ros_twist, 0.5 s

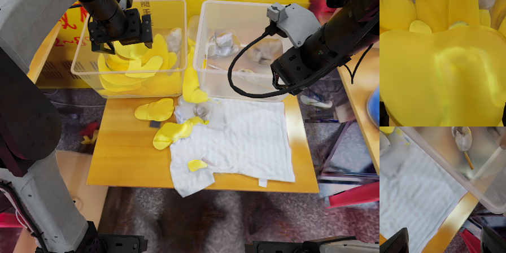R 337 -172 220, 34 6 -94, 59 -79 17, 64. L 469 184 164, 32 -6 -95, 11 -99 11, 95. Camera 48 9 551, 45 3 -89, 4 -100 -2

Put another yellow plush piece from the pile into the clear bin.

right_twist: {linear: {x: 0.000, y: 0.000, z: 0.000}, angular: {x: 0.00, y: 0.00, z: 0.00}}
right_gripper: {position: 0.065}
left_twist: {linear: {x: 0.051, y: 0.013, z: -0.115}, angular: {x: -0.01, y: 0.02, z: -0.01}}
left_gripper: {position: 0.092}
